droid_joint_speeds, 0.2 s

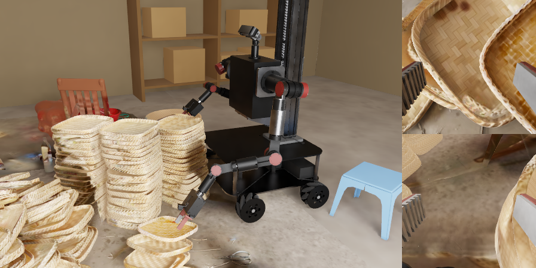R joints 65 -69 -71 -136 27 65 3, 303 -400 376, 76 0 -65, 0 -100 -1, 70. L joints -97 -83 110 -75 14 44 -16, 572 425 161, 64 9 -76, -14 -96 -23, 70. Camera 943 1738 1088, -32 -88 -34, -94 34 0

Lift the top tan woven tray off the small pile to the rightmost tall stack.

[0.00, 0.00, 0.00, 0.00, 0.00, 0.00, 0.00, 0.00, -0.20, -0.05, 0.02, 0.38, -0.02, -0.08, 0.01, 0.00]
